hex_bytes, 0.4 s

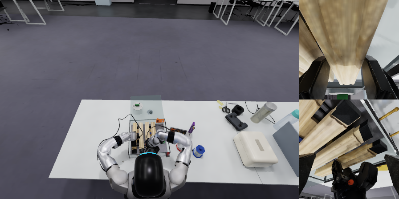R -6 895 349, -27 94 21, -61 0 -79, 79. L -99 964 452, -2 89 45, -100 1 -5, 34. Camera 1027, 1 76 65, 100 -2 0

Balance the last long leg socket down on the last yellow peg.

8008008008008008000E981B7FA82C800800800FFF
